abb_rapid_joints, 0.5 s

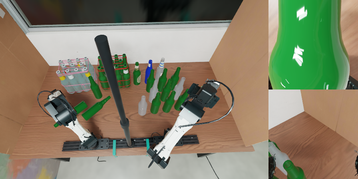R joints -45 43 73 -53 -2 0, 168 -410 405, 67 -64 -38, -69 -72 0, 91. L joints 39 106 67 -56 0 -93, 230 444 49, -6 -4 -100, 74 67 -8, 63. Camera -200 -23 1008, 55 -1 -84, -4 -100 -1
T_ROB_R: MoveAbsJ [-44.5,43.1,72.7,-52.8,-2.1,0.4], vmax, fine, tool0;
T_ROB_R: g_MoveTo 91.3;
T_ROB_L: MoveAbsJ [39.0,106.0,66.8,-55.9,0.2,-92.8], vmax, fine, tool0;
T_ROB_L: g_MoveTo 63.3;

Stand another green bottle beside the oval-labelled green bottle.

T_ROB_R: g_MoveTo 90.8;
T_ROB_L: MoveAbsJ [35.4,97.2,69.5,-59.0,-0.7,-91.6], vmax, fine, tool0;
T_ROB_L: g_MoveTo 22.5;
